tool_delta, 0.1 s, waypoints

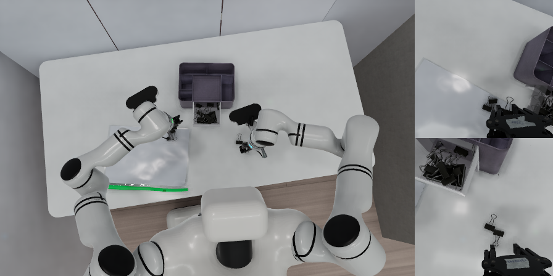R 153 1130 165, 1 100 0, 94 -1 35, 41. L -123 1087 234, 5 99 14, 87 -11 47, 26. Camera 1183, 0 98 17, 100 0 0

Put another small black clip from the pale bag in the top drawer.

R500500500500500500501 L497521475494504527490
